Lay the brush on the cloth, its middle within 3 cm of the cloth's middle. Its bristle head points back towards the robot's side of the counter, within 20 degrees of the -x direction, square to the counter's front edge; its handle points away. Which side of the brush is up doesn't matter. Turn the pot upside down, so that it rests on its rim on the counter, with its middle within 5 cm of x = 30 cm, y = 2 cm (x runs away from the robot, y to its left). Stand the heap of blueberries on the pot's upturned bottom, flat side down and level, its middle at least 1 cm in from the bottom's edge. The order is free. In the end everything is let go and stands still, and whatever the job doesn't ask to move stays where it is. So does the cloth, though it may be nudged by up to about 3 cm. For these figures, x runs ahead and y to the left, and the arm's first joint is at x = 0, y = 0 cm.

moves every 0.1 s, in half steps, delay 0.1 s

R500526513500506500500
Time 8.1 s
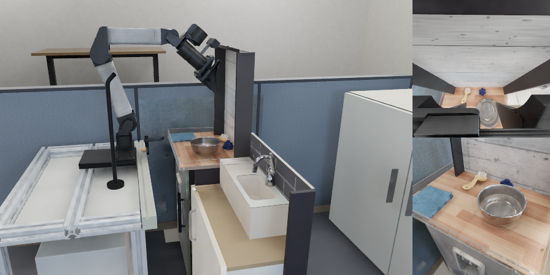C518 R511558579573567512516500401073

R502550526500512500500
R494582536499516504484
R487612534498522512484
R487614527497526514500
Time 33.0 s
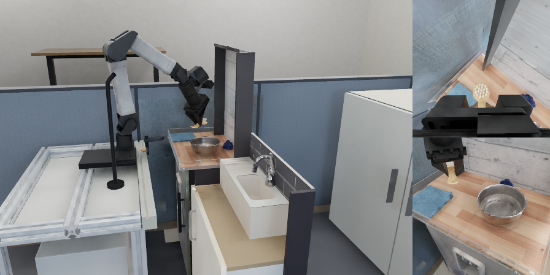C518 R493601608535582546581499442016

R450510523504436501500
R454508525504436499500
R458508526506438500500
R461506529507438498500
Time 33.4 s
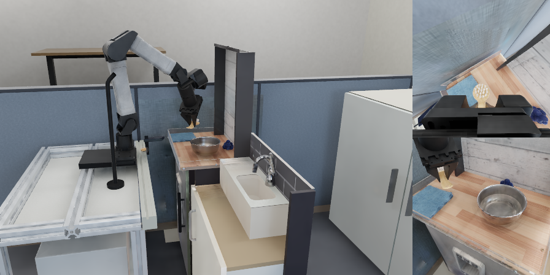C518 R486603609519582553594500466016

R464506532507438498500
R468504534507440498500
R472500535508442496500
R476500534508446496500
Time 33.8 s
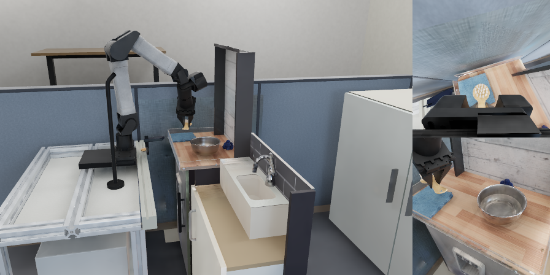C518 R479604611503583556600502492016

R477500532509448497500
R477500530509450499500
R478504528509454499500
R482506530509458497500
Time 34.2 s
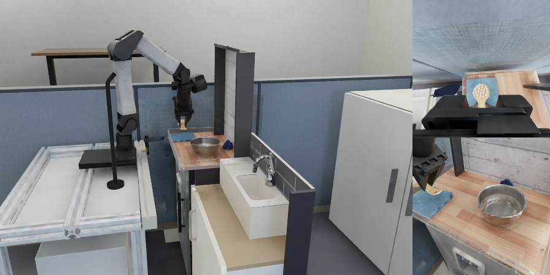C518 R474605613490582556599502514016

R485514525507464498500
R489522522506470500500
R492528518506480500500
R494528517506486500500
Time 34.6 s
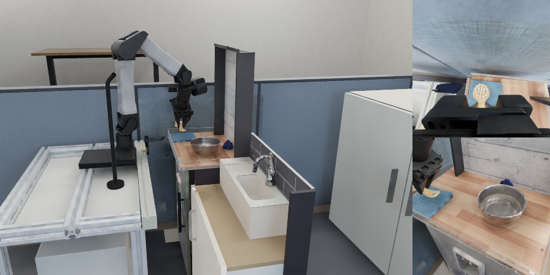C518 R473608615484582555596500527016

R491526514506490502500
R481532506502492507500
R476536503501494509500
R476534503501494509500
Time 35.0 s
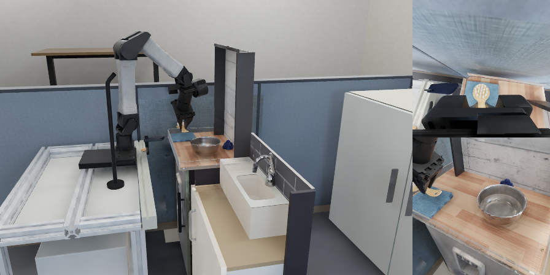C518 R475609616486581556596496529016

R476532503501494511500
R476532503501494511500
R478530503501494509500
R476526503501494509500
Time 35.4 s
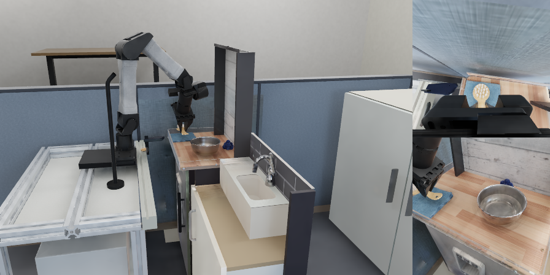C518 R474612616485581556596497529016

R476522503501494509500
R476518503501494509500
R478518503501494509500
R478518503501494509500
R478518503501494509500
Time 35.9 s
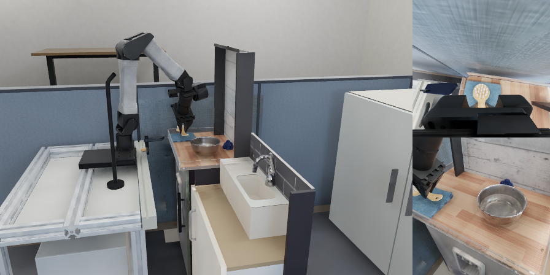C518 R474613616484581556596498530016

R480514502500496506500
R489506503
R495502503
R500500500
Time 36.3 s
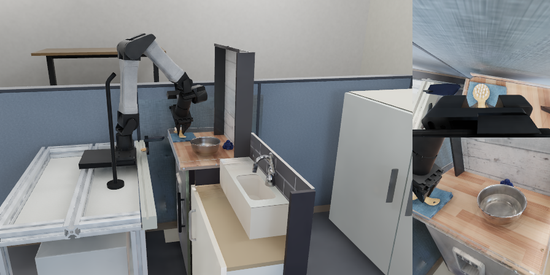C518 R472614617481581556595500531016

hold
hold
R501502498500500500525
R501500498500500500525
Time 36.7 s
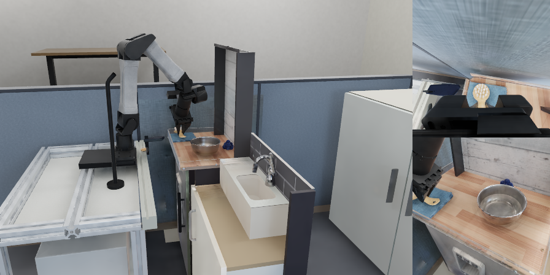C518 R472614617481581556595500531024

R501500498500500500517
hold
hold
hold
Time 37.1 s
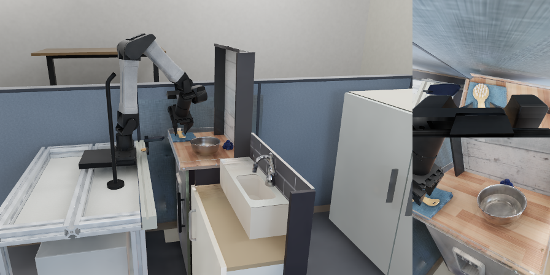C518 R471614617481581556595500532041

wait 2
R501480498
R500460500
R507440504501506498500
R525418515504514489500
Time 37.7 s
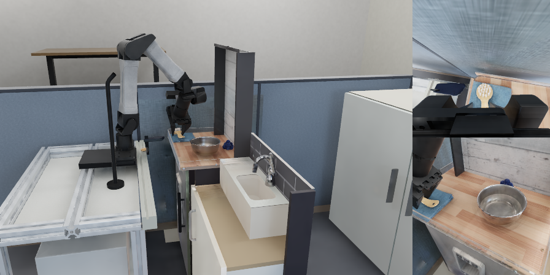C518 R468613615476581553595507532041

R528422516503526486500
R527434513501536485500
R522456509495546490500
R518472504492554493500
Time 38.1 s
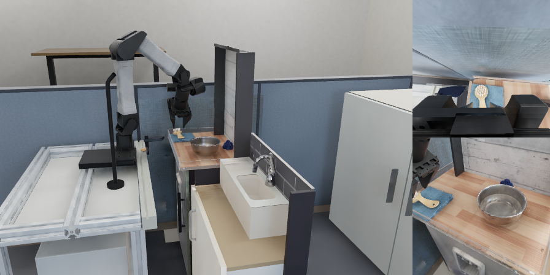C518 R472605617488581557598500519041

R506486494488558498500
R500494487486562504500
R502494488487564502500
R506492489487564500500
